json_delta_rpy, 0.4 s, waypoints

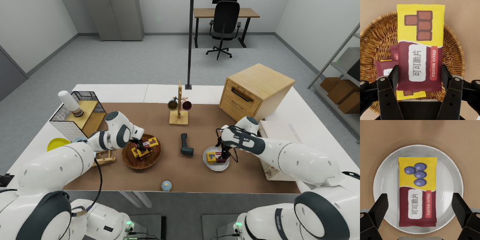R 392 -228 76, -3 34 -94, 100 4 -2, 87. L 419 273 120, 9 -23 -97, -89 -45 2, 66. Camera -81 17 964, 65 1 -76, 1 -100 -1

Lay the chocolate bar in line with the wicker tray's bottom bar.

{"right": {"position": {"x": -3.7, "y": -30.4, "z": -23.9}, "rotation": {"roll": -0.7, "pitch": -0.3, "yaw": 0.0}, "grip": 1.00}, "left": {"position": {"x": -3.7, "y": 45.8, "z": -16.7}, "rotation": {"roll": -0.1, "pitch": -2.3, "yaw": 5.3}, "grip": 0.30}}
